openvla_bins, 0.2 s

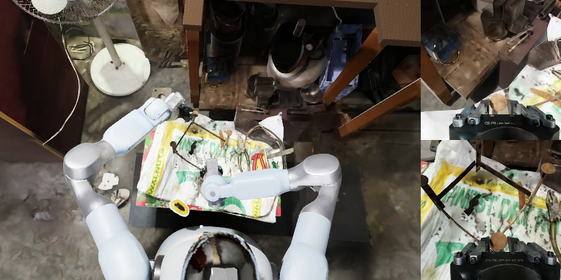R -3 114 1325, -6 -18 98, 99 -10 5, 29. L -71 -124 1407, 45 -5 89, 59 76 -26, 29. Camera 1432, 1 -33 -94

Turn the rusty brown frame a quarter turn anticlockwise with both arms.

128 125 113 127 128 128 0 128 124 113 127 128 128 0
